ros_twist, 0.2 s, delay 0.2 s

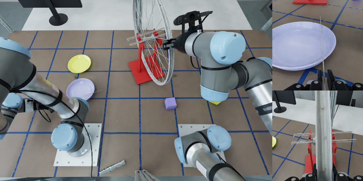R 358 -116 491, 72 26 -64, 35 -94 0, 24. L 255 518 50, 33 -76 -56, -92 -40 0, 13. Camera -114 24 942, 46 0 -89, 0 -100 0

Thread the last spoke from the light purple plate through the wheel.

right_twist: {linear: {x: 0.000, y: 0.000, z: 0.000}, angular: {x: 0.00, y: 0.00, z: 0.00}}
right_gripper: {position: 0.000}
left_twist: {linear: {x: 0.103, y: -0.014, z: 0.128}, angular: {x: 0.04, y: 0.01, z: 0.00}}
left_gripper: {position: 0.000}
